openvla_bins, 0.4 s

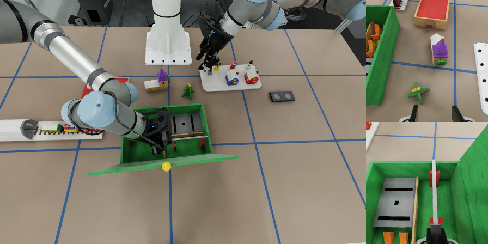R -59 70 609, 43 32 84, 12 91 -41, 17. L 74 -260 711, -49 43 76, -17 -90 40, 54. Camera 707, 5 -42 -91

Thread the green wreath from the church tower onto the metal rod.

126 117 121 128 128 128 0 113 127 131 128 125 126 159
